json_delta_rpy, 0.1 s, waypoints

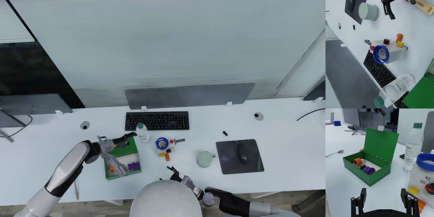R 284 -6 123, 57 81 -13, 82 -58 -1, 68. L 437 166 282, 44 -58 -69, -35 60 -72, 68. Camera 55 -5 1252, 50 0 -87, -4 -100 -2

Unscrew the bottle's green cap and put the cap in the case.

{"right": {"position": {"x": 0.5, "y": -1.3, "z": -1.0}, "rotation": {"roll": -0.6, "pitch": 0.1, "yaw": -0.1}, "grip": 1.00}, "left": {"position": {"x": 6.7, "y": 12.4, "z": 8.7}, "rotation": {"roll": 7.1, "pitch": -9.9, "yaw": -6.9}, "grip": 1.00}}
